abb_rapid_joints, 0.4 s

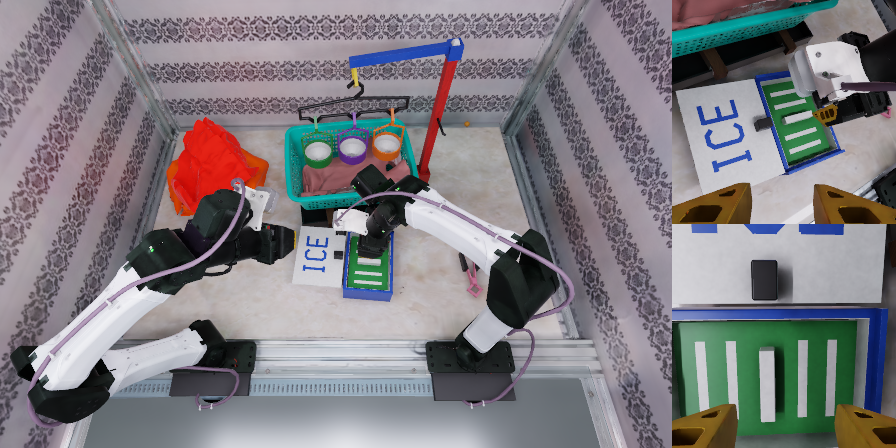R joints 41 93 75 -58 -9 -43, 245 -60 143, 8 27 -96, 99 -10 5, 41. L joints -48 53 68 -56 3 -32, 176 107 305, 49 -58 -65, -40 -81 42, 26. Camera -164 -4 945, 50 2 -87, 0 -100 -2
T_ROB_R: MoveAbsJ [40.7,93.1,75.5,-58.1,-9.2,-43.1], vmax, fine, tool0;
T_ROB_R: g_MoveTo 41.4;
T_ROB_L: MoveAbsJ [-47.7,52.6,68.3,-55.9,2.6,-31.5], vmax, fine, tool0;
T_ROB_L: g_MoveTo 25.8;

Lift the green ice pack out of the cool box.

T_ROB_R: MoveAbsJ [39.8,92.5,76.1,-66.2,-6.8,-45.6], vmax, fine, tool0;
T_ROB_R: g_MoveTo 41.7;
T_ROB_L: g_MoveTo 25.6;
